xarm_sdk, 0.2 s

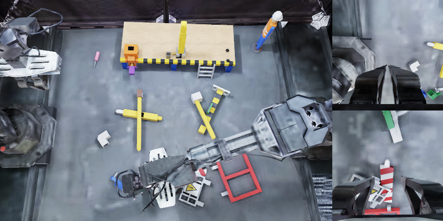R -141 -6 33, 3 -26 -96, 99 16 -1, 46. L 84 325 213, 0 -1 -100, 2 -100 0, 2. Camera -177 20 787, 31 -1 -95, -3 -100 0
right.set_servo_cartesian([-140.8, -5.7, 33.0, -179.4, 15.3, 99.3])
right.set_gripper_position(625)
left.set_servo_cartesian([84.2, 324.7, 213.0, 179.7, 0.1, 1.4])
left.set_gripper_position(24)

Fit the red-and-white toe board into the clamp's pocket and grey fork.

right.set_servo_cartesian([-141.3, -7.6, 25.0, -179.4, 15.2, 99.3])
right.set_gripper_position(623)
left.set_servo_cartesian([84.0, 324.7, 213.0, 179.7, 0.1, 1.5])
left.set_gripper_position(9)
